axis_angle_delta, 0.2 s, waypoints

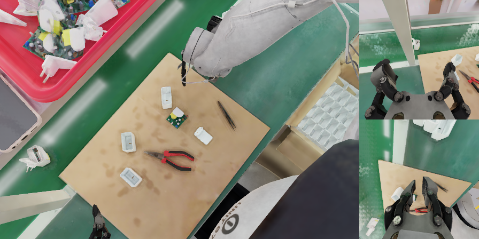R 365 -294 102, 8 -24 -97, -96 -29 0, 16. L 355 249 184, 96 -13 -26, -14 -99 0, 120. Camera 232 -3 898, 13 -15 -98, -76 -65 0

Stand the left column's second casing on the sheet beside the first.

right position: -1.8 -5.4 -0.1; rotation: 0.00 0.00 -1.00 13.8; gripper: 1.7
